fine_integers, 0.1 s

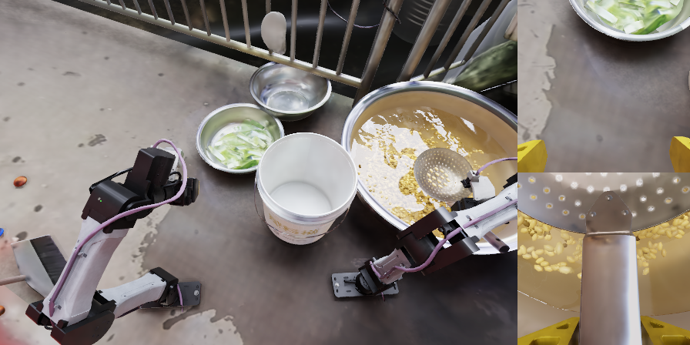R 135 -561 144, 27 0 -96, -7 -100 -2, 30. L 219 218 259, 62 -11 -78, -18 -98 0, 71. Camera -146 8 896, 52 0 -85, -5 -100 -3
13476,-56069,14388,-31038,1140,-4210,3011,21948,21823,25880,28966,-2658,10203,7050

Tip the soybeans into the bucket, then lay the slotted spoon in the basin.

15051,-54110,15825,-31165,470,-4706,0,21946,21818,25880,28963,-2659,10200,7124
